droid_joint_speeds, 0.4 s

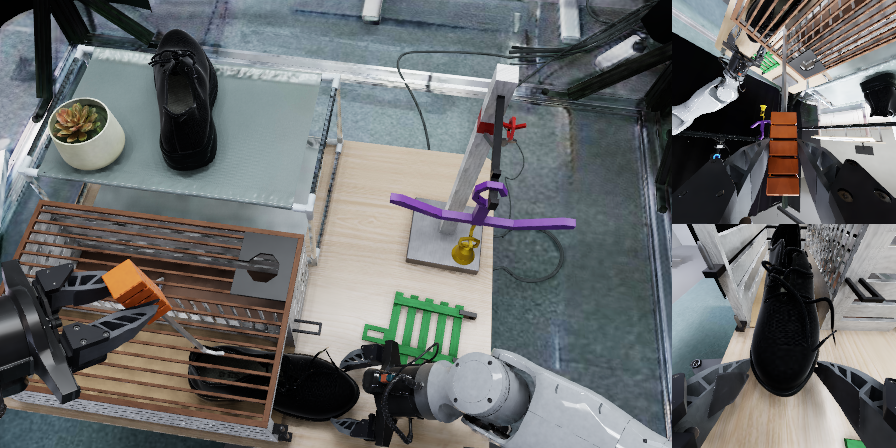R joints -62 -49 11 -95 21 8 25, 249 46 34, 0 77 -64, 100 0 0, 77. L joints 56 60 -17 -140 91 23 44, 243 252 414, 60 -65 -47, 70 71 -7, 29. Camera 86 33 928, 45 7 -89, 15 -99 0

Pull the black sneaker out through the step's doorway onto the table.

[0.00, 0.02, 0.00, -0.01, 0.00, -0.01, 0.01, 0.54, -0.01, -0.04, 0.07, 0.02, -0.03, 0.00, 0.01, 1.00]
